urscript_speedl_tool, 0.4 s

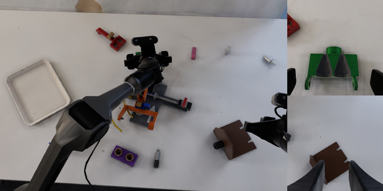R 307 628 216, 8 82 57, 98 3 -18, 30. L -3 820 547, -7 71 70, 100 0 9, 95. Camera 873, -2 90 43, 100 2 0

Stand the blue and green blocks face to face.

speedl(in_tool([-0.010, 0.009, -0.003, -0.03, 0.03, -0.07]), a=5) # right
rq_move(179) # right
speedl(in_tool([-0.001, 0.003, 0.000, -0.02, 0.00, 0.01]), a=5) # left
rq_move(11) # left
